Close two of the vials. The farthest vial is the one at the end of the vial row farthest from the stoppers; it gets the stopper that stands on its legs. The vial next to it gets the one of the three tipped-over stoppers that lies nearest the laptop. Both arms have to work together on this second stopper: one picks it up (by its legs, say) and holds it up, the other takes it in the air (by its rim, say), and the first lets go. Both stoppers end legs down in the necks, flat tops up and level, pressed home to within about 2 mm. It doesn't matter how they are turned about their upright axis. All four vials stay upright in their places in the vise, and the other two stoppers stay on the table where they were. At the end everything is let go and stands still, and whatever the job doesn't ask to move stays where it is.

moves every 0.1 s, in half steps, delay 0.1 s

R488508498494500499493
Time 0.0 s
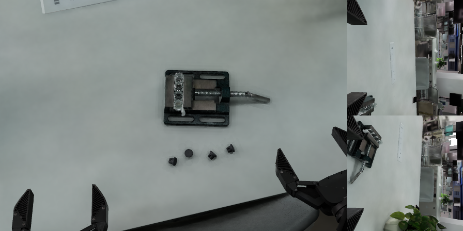C572 R561725318465531589593499537108e608695179 L453719295494524597600498507108e466696148

R476516497491500496493
R454520497485500493487e526522544
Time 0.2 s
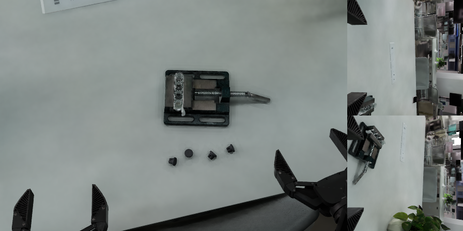C572 R559728317466535587593499537104e609696181 L453719295494524597600498507108e466696148

R440528495479500492490e526536564
R440518497483496495494
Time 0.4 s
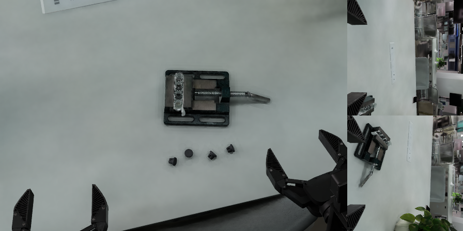C572 R555732316468544584593499536097e610699185 L453719295494524597600498507108e466696148

R439518499485498495491
R437524498481500492493e470552570
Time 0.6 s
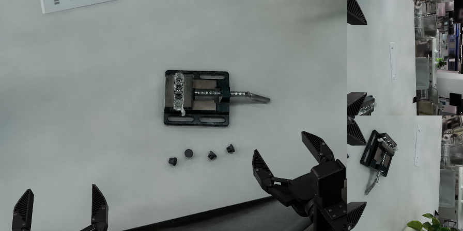C572 R549735316469550581593499537094e609703191 L453719295494524597600498507108e466696148

R433522499481498494494e463552576
R435518502481498494490
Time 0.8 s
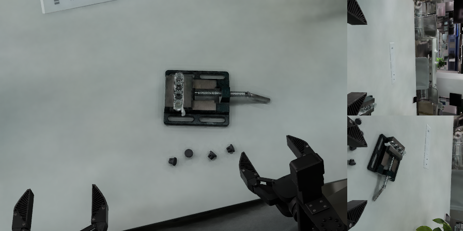C572 R543738315470558576593499537089e604708198 L453719295494524597600498507108e466696148

R435526500479500494492
R433522501481500494494e422536569
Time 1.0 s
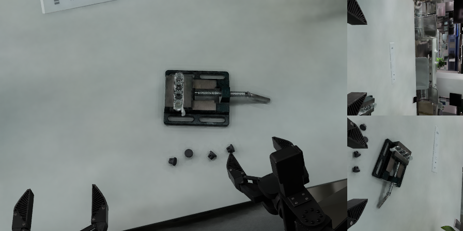C572 R539741314472563572593499537085e599712203 L453719295494524597600498507108e466696148

R435524502481500494492e420528568
R436528502479498492494
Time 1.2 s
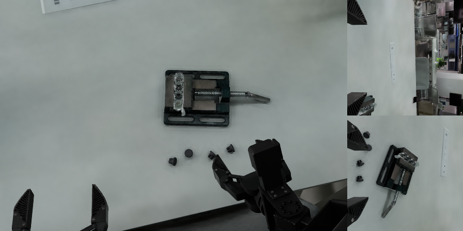C572 R531745313475571566593499537080e589716211 L453719295494524597600498507108e466696148

R437526500479500494495
R441530509483500495495
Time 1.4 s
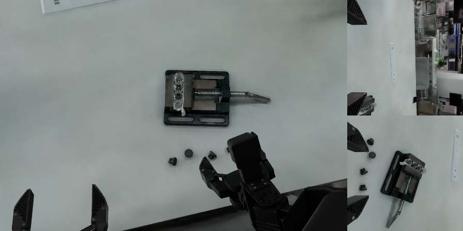C572 R526748312476576561593500537076e584717216 L453719295494524597600498507108e466696148

R454542516483500493500
R455538510485500495500
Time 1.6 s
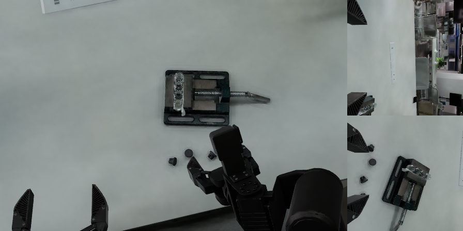C572 R519753313478581554593500537073e580718225 L453719295494524597600498507108e466696148

R463532511489500496500
R471528511493500497500
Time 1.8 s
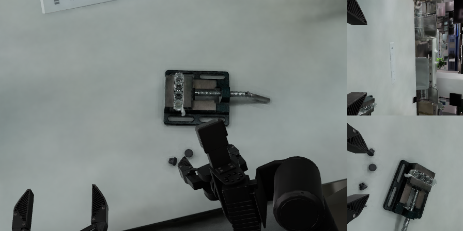C572 R516756314480583551593500537073e579718229 L453719295494524597600498507108e466696148

R478524510494500497500
R480520506e510496534
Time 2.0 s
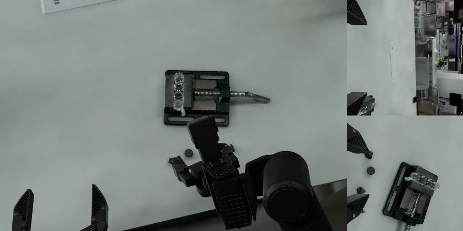C572 R514759315481585549593500537073e578717233 L453719295494524597600498507108e466696148

R483516505496500499500e516496534
R495514505
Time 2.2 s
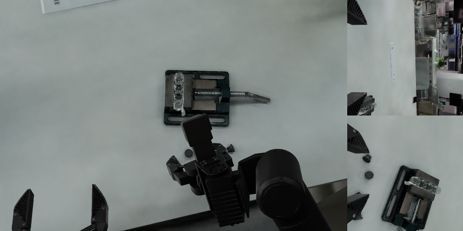C572 R511761315481586547593501536073e579717236 L453719295494524597600498507108e466696148

R495510507498498498500
R493510505
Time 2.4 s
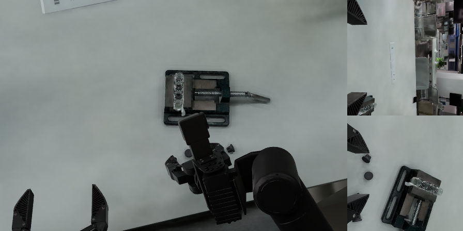C572 R511762315481586547593500537073e579717238 L453719295494524597600498507108e466696148

R491510504498500498500e518494532
R491512504496500499500e523492539
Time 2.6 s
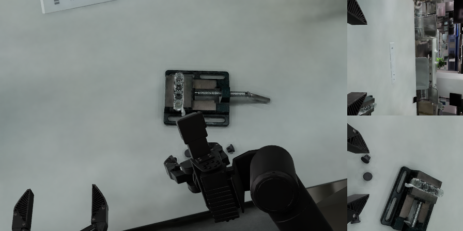C572 R509763315481587546593501537073e580716240 L453719295494524597600498507108e466696148

R499510506
R501504504
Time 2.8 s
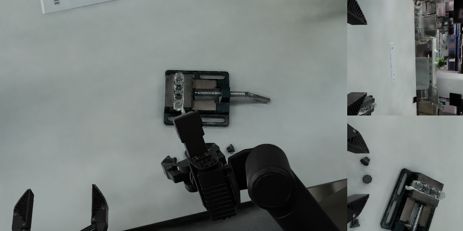C572 R509764316481587545593501537073e582716243 L453719295494524597600498507108e466696148

Re506498509
Re506498509
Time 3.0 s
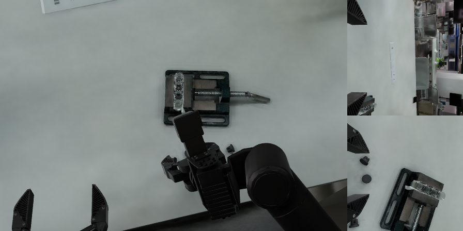C572 R509764316481587545593501537073e582716243 L453719295494524597600498507108e466696148

hold
hold
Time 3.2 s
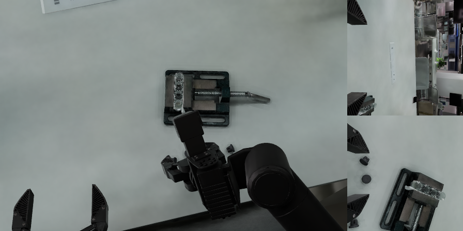C572 R509764316481587545593501537073e583716244 L453719295494524597600498507108e466696148

hold
R502502502500502498492
R502502502500502498492
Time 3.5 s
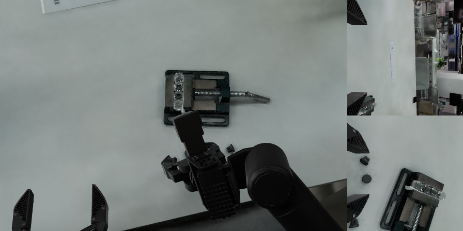C572 R510765316482587545593500537071e583716244 L453719295494524597600498507108e466696148

R500506500500500500484e523494519
R502508502500500500484e530492524
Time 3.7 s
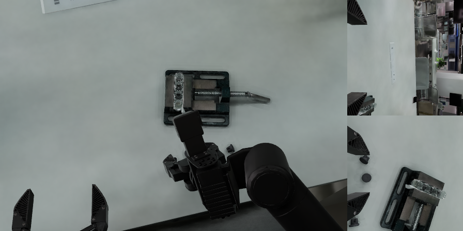C572 R509765316482587545593501537065e584715244 L453719295494524597600498507108e466696148

R509514506500498498484
R506512503500500500484
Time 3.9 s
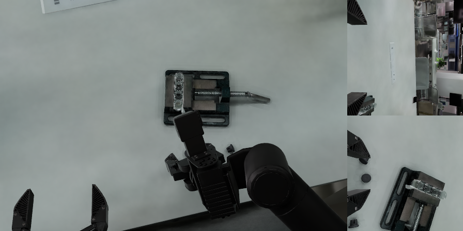C572 R509766316482587545593501537054e586715247 L453719295494524597600498507108e466696148

R505516505500500498484
R501518506500500498484e516492521
